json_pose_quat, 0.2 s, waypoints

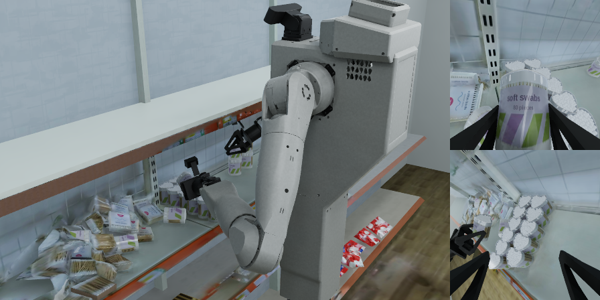R 446 -132 196, 52 69 -50, 41 -71 -56, 88. L 442 119 138, 84 -44 -31, -40 -90 17, 58. Camera -678 1473 913, 54 -77 -34, -81 -58 0
{"right": {"position": [0.446, -0.132, 0.196], "rotation": [0.365, -0.860, -0.095, -0.344], "gripper": 0.088}, "left": {"position": [0.442, 0.119, 0.138], "rotation": [0.189, 0.801, -0.121, 0.554], "gripper": 0.058}}

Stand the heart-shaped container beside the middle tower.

{"right": {"position": [0.440, -0.093, 0.199], "rotation": [0.426, -0.846, -0.108, -0.303], "gripper": 0.089}, "left": {"position": [0.445, 0.059, 0.147], "rotation": [0.259, 0.728, -0.180, 0.609], "gripper": 0.053}}
